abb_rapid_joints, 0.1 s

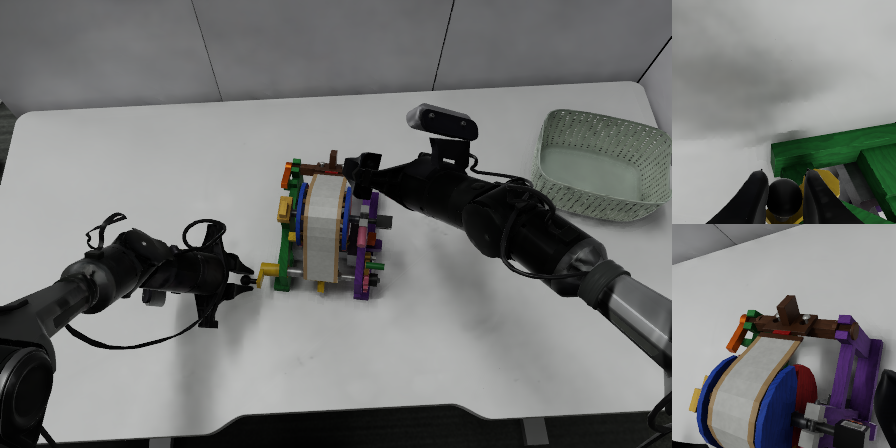R joints 32 94 -66 7 18 31, 387 -54 230, 63 45 -63, 10 -86 -51, 99. L joints -8 100 -45 -52 32 -47, 308 156 64, 19 -47 -86, 96 -8 26, 16. Camera 14 11 861, 43 0 -90, -4 -100 -2
T_ROB_R: MoveAbsJ [32.1,93.6,-65.9,7.2,17.6,30.9], vmax, fine, tool0;
T_ROB_R: g_MoveTo 99.0;
T_ROB_L: MoveAbsJ [-7.5,99.9,-45.4,-52.2,32.1,-47.1], vmax, fine, tool0;
T_ROB_L: g_MoveTo 15.9;

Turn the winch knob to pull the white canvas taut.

T_ROB_R: g_MoveTo 100.0;
T_ROB_L: MoveAbsJ [-7.3,101.5,-43.8,-55.5,31.0,-42.7], vmax, fine, tool0;
T_ROB_L: g_MoveTo 0.0;
